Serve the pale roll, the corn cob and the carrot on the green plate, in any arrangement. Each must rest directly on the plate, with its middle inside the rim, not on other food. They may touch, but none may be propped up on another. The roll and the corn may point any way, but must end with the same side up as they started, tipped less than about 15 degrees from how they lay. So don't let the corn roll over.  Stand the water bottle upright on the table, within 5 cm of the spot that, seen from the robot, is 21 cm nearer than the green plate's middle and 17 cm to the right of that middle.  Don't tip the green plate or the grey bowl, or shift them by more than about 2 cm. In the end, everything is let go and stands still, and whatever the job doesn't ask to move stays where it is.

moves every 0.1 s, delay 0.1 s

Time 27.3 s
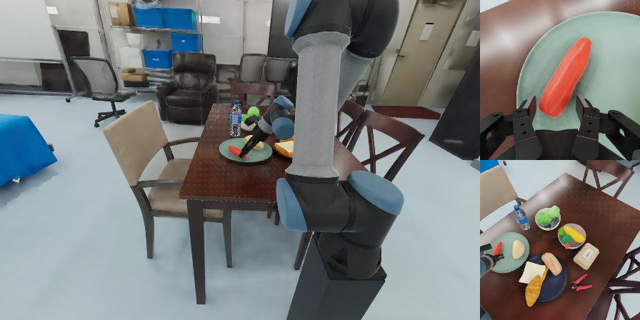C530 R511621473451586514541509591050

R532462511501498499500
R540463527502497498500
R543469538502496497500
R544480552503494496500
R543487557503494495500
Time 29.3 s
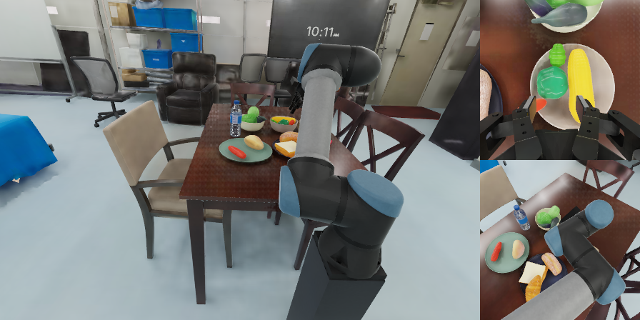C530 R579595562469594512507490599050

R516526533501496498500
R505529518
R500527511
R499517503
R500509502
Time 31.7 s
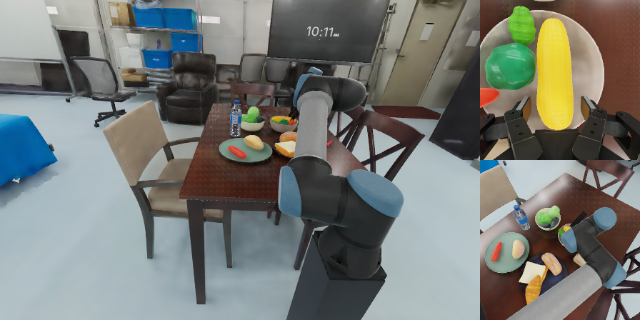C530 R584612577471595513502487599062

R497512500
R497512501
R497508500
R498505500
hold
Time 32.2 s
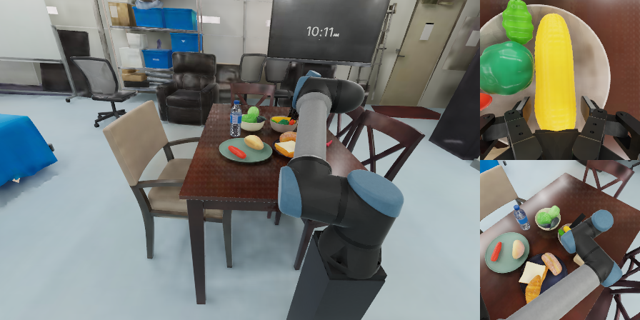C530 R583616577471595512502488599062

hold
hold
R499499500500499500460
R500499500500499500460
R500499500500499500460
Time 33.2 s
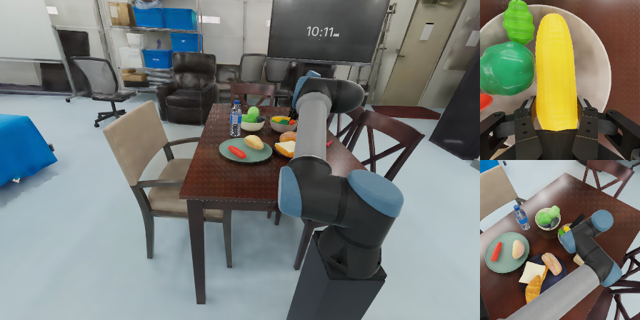C530 R583616577471595512501488599047

R500456500
R500441500
R498437498
R496443496501501499490
R490461486500504499490
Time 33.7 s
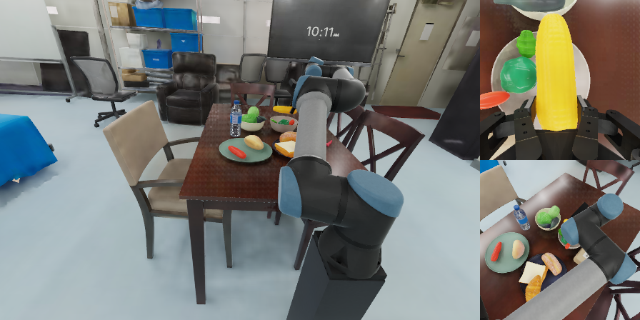C530 R582597577471595512501488599047

R484471477500506500490
R476485464500508500490
R471490459501510500490
R465496450501512499490
R463496446501513500490
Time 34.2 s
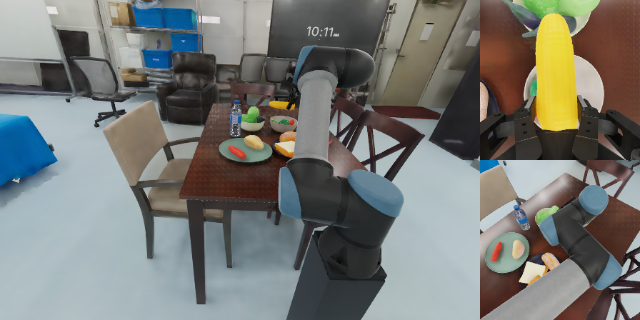C530 R573590563473595514513489599047

R459495441501513500490
R458496440501514500490
R457497438501515499490
R458498438501515499490
R457497438501515500490
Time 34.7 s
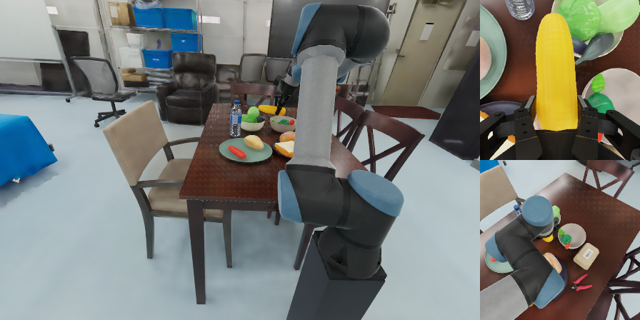C530 R556590540477595519532489594047

R457498438501515500490
R457498438501515500490
R457498438500515500490
R458499438500514500490
R458499438500514500490
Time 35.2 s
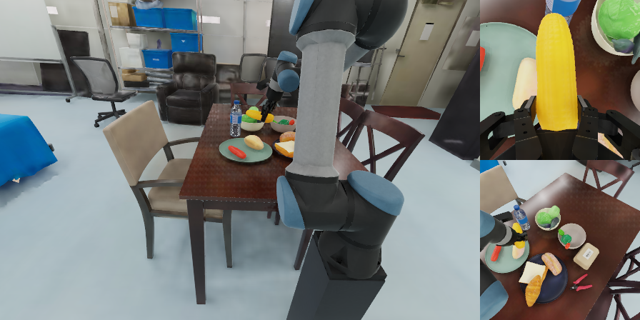C530 R535591509483595525555488583047

R463502445501513500490
R467503453501512500490
R477514467501508500490
R484523476501505500490
R493536489
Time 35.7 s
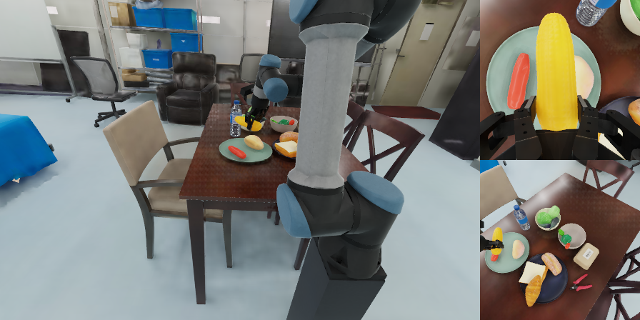C530 R520595487487595528568488572047

R497542495
R500539500
R500531500
R500515500
R500507499
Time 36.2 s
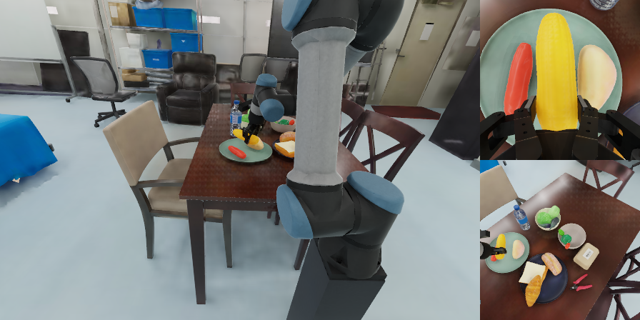C530 R519609485488595529569488571047

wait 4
R500504500
R500509501
R500513501
R500514500
R500509500
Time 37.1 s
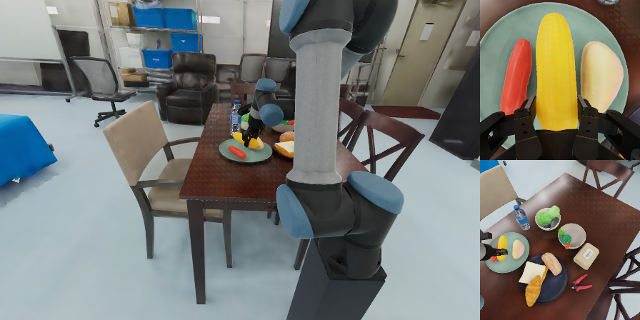C530 R518614485488595529569488571047

R500504500
hold
hold
R500500500499500500519
R500500500499500500519
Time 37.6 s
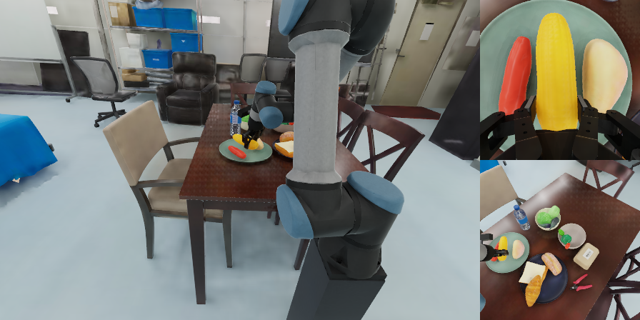C530 R518616485488595529569488571047

R500500500500500500519
R500499500500500500512
hold
hold
hold
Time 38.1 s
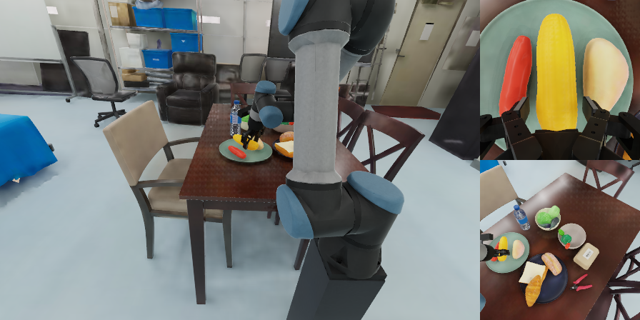C530 R518616485488595528569488571066

hold
R501490499
R502480498
R499466505500503500500
R497460513499505500500
R490457531497508501500
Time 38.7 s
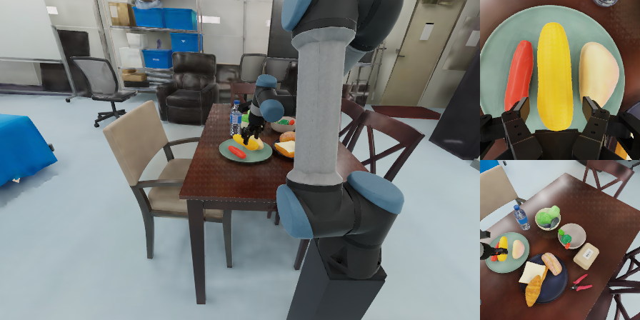C530 R519610485488595528569488571066

R486459542496509501500
R481463554495511501500
R480468557495512501500
R479471559495513501500
R479471559495512501500
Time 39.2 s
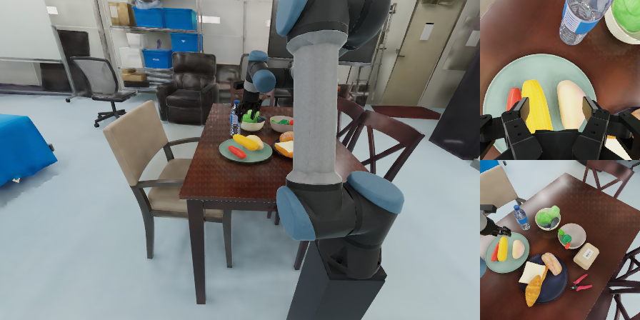C530 R512592504490597524580493560066

R479472558495512500500
R480473558495512501500
R482476552496511501500
R484479546496509501500
R488486532496506500500
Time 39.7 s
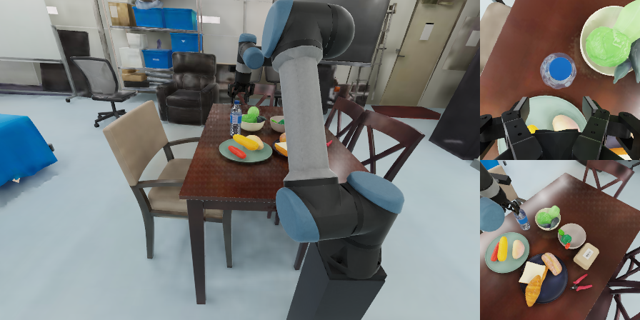C530 R503578532493598518590499543066

R491491524497505500500
R496498511
R498501505
R499503499
R499502499
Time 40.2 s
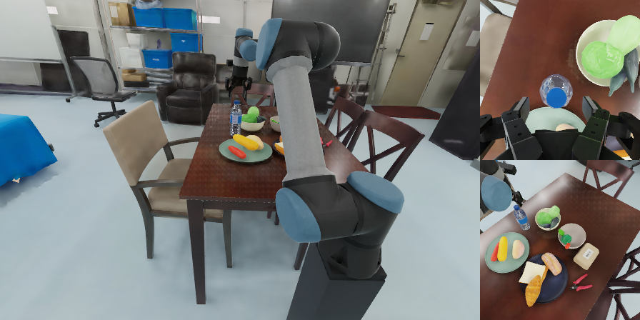C530 R500574540493598516593500538066

R500502499
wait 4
R500505500
R500509501
R500512501
R500511502
R500511502
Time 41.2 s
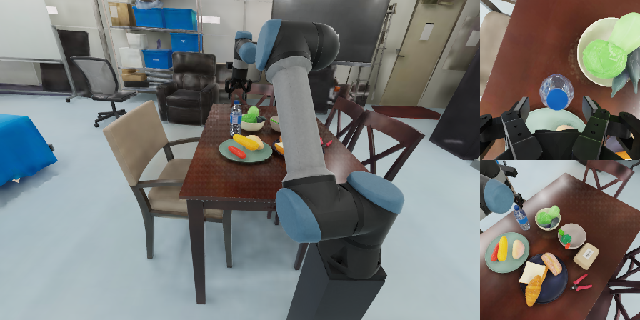C530 R500577540494599515593500538066

R500511502
R501508501
R501508501
R501509502
R500511502
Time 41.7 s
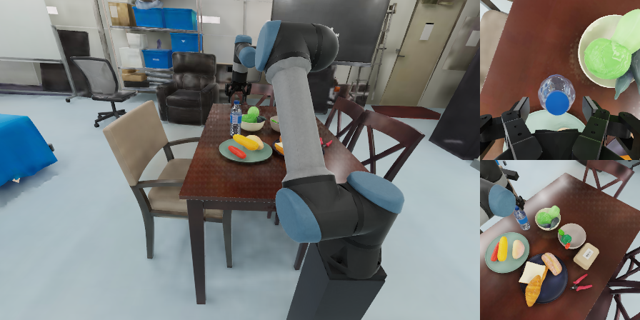C530 R500581540494599515593500538066

R501507502
R501503501
hold
hold
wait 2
R500500501500500500460
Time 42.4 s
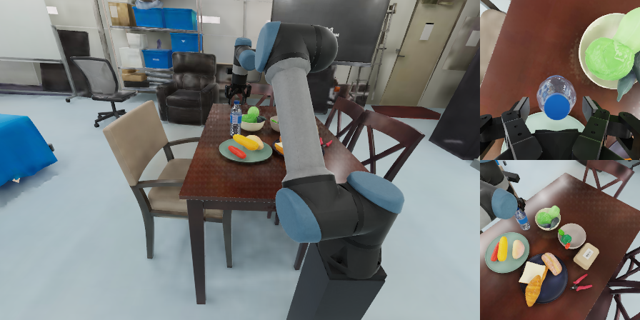C530 R500583541494599516592500538066

R500500501500500500460
R500500500500500500460
R501499500500500500460
R500499500500500500467
R500499500500500500470
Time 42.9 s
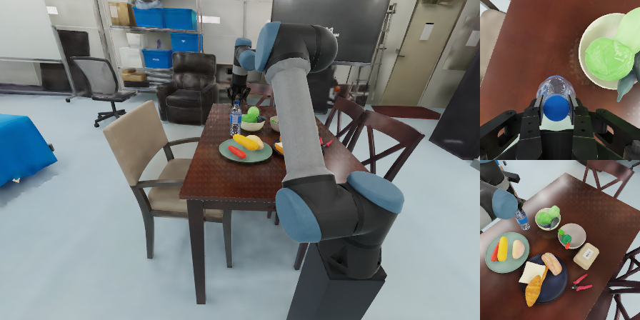C530 R500583541494599515592500538030

R500499500500500500470
R500499500500500500470
R500490500
R500481500
R503465495
R505453491501501500490
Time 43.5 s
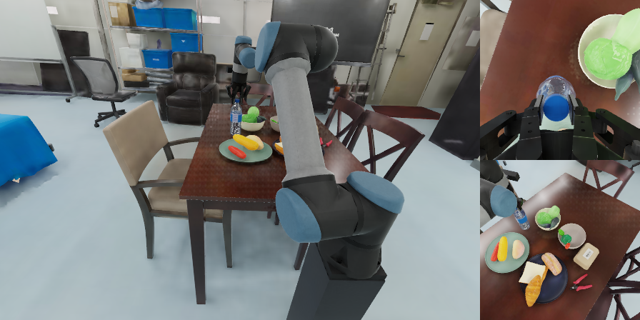C530 R500581541494599515592500538030

R512447480501503500490
R517449472501505500490
R526460456501507500490
R531469447501509500490
R536481439501510500490
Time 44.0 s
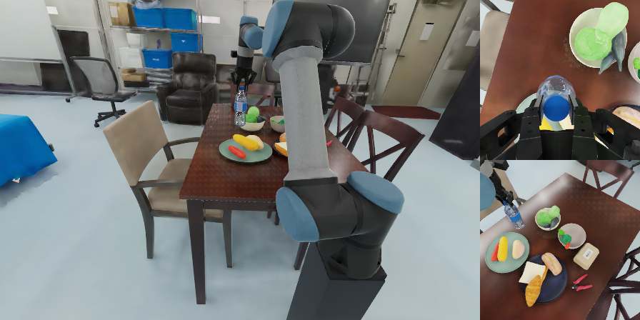C530 R505563531495599515594500534030

R537484439501510501490
R538488438501510500490
R537488438501510500490
R537488437501510500490
R537490437501510501490
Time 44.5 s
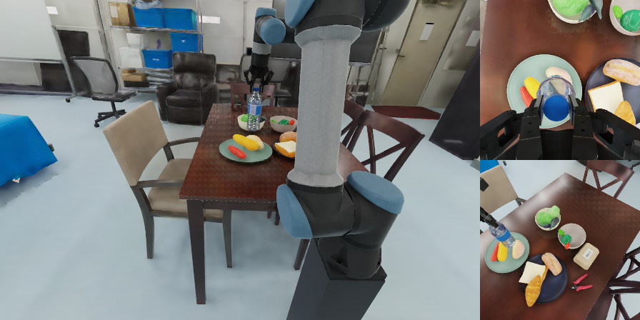C530 R522557503497599516598500519030

R537489438501510500490
R537490438501510500490
R537490438501510500490
R537491437501510500490
R536495439501509500490
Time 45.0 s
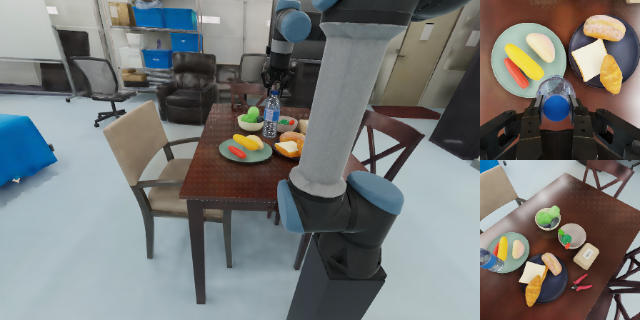C530 R540554472500599516600500502030

R535499441501509500490
R531511447501508500490
R528520452500508500490
R521534463500506500490
R516540472500505500490
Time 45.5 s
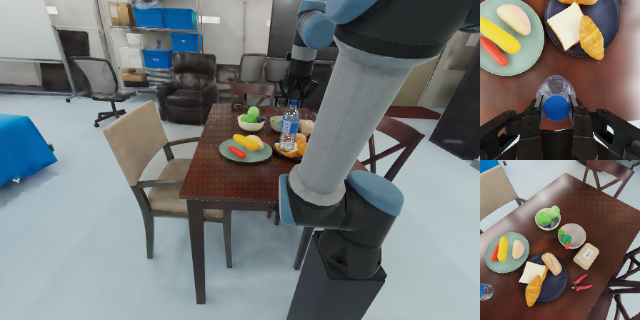C530 R554558447502599516599500489030

R509543485
R505540491
R502531497
R501524498
R501512501
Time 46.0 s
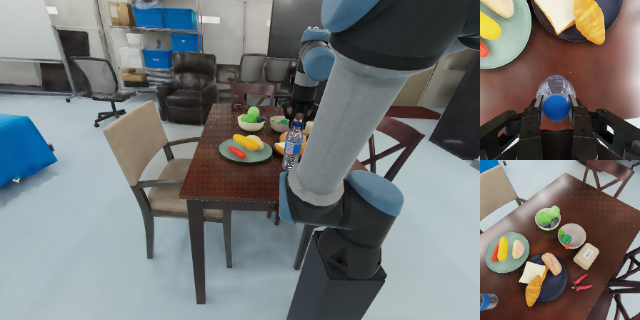C530 R557575441503599516599500486030

R500505501
hold
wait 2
R500504500
R500510500
R500514499
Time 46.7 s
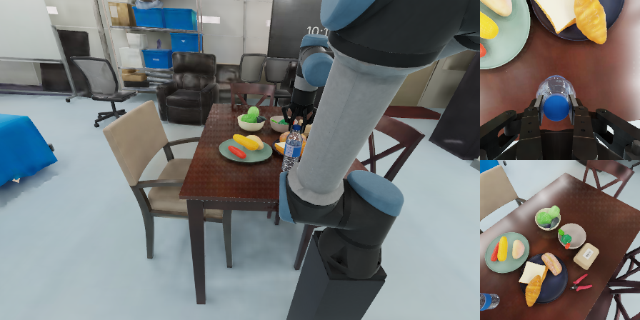C530 R557578441503599516599500486030

R500514499
R500509499
R500504500
hold
hold
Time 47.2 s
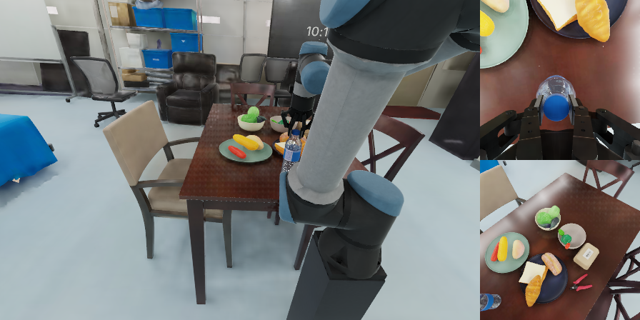C530 R557582441503599516599500486030

R500500500500500500540
R500500500500500500540
R500500500500500500540
R500500500500500500540
R500500500500500500532
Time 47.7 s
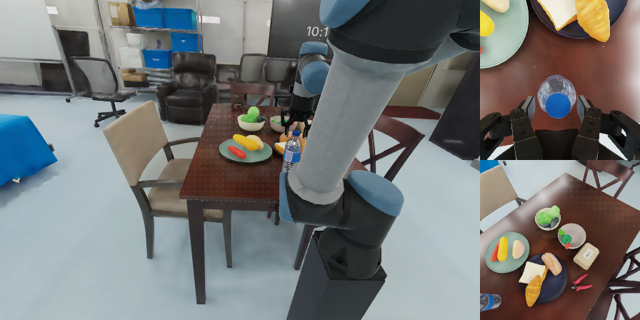C530 R557582441503599516599500486053

R500500500500500500519
R500500500500500500506
hold
hold
R500490499
R500481497
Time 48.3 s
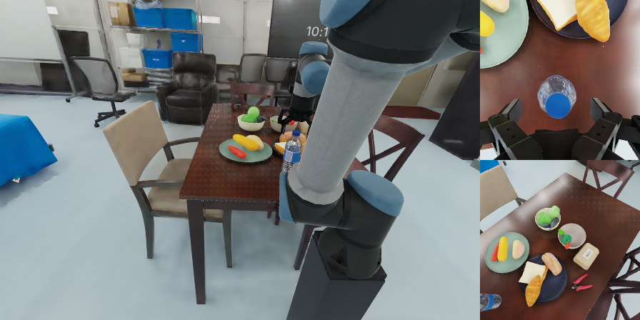C530 R557582441503599516599500486085

R499465495
R499458494
R499453493
R499455493
R499464494
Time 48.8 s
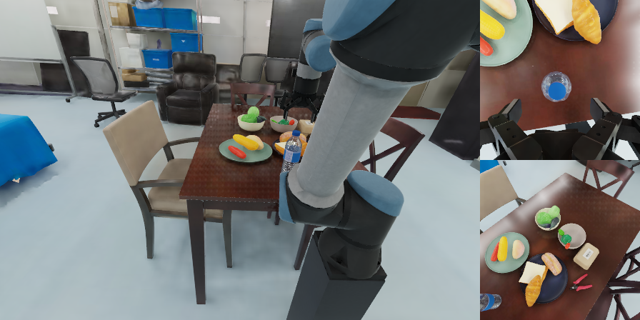C530 R557566439503599516599500486085

R499473496
R499487498
R500494499
hold
hold
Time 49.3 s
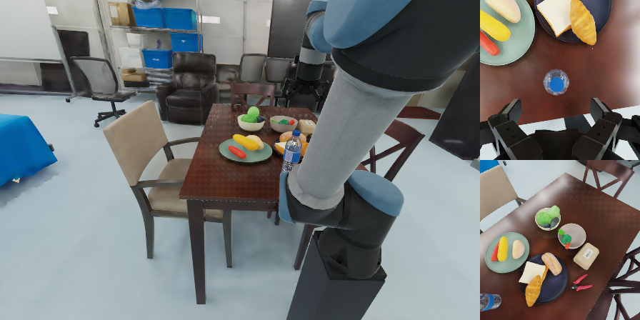C530 R557558437503599517599500486085

hold
hold
hold
hold
hold
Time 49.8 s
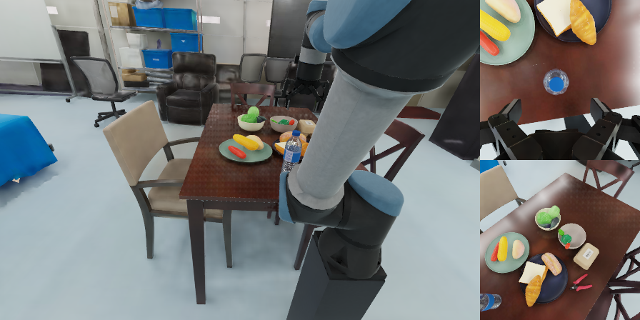C530 R557558437503599516599500486085

hold
hold
hold
hold
hold
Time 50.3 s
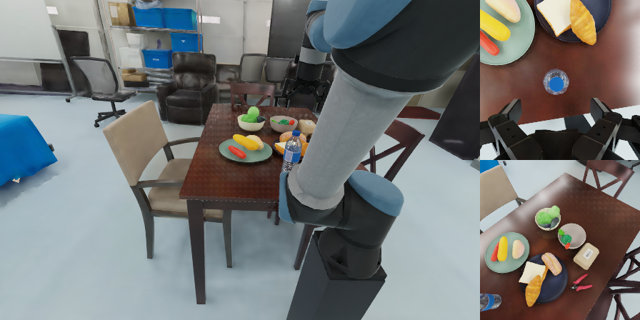C530 R557558437503599516599500486085

done
